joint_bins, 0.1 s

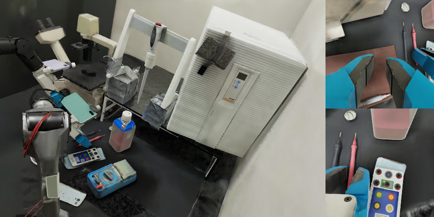R joints 51 108 -72 -52 52 -122, 414 -72 18, 57 -20 -80, -36 -93 -3, 21. L joints -9 104 -94 -21 58 152, 448 85 90, 32 -41 -85, -40 -88 27, 20. Camera -220 -494 806, 81 19 -56, 39 -88 28

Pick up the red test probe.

128 124 123 133 134 120 34 128 128 128 128 128 128 34
